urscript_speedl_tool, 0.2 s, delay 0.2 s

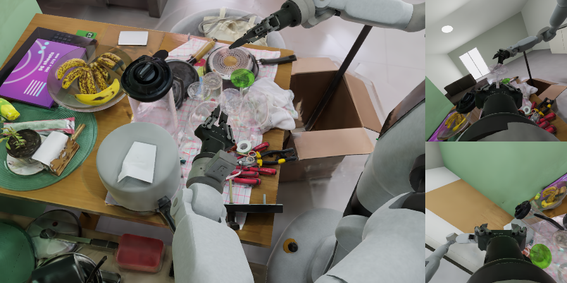R 60 680 715, -82 2 -57, -33 81 49, 88. L 19 717 537, 16 19 97, 85 47 -23, 11. Camera 1040, 0 85 52, 100 0 0

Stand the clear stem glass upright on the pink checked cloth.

speedl(in_tool([0.037, -0.075, 0.026, 0.06, -0.56, -0.37]), a=5) # right
rq_move(38) # right
speedl(in_tool([0.001, -0.004, -0.001, 0.01, 0.01, 1.82]), a=5) # left
rq_move(255) # left
